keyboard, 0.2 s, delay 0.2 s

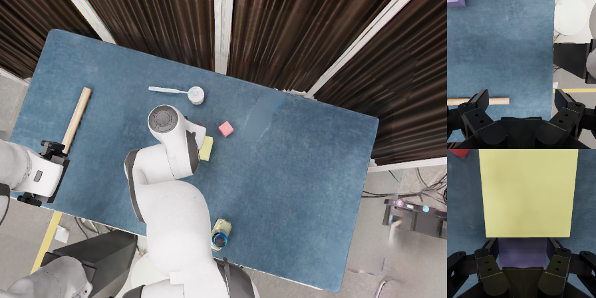R -138 1078 173, 0 100 0, -23 0 -97, 60. L -403 806 47, -2 100 -3, -31 -4 -95, 85. Camera 1107, 0 99 14, 100 0 0

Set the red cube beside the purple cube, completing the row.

R> d1 r19 z12
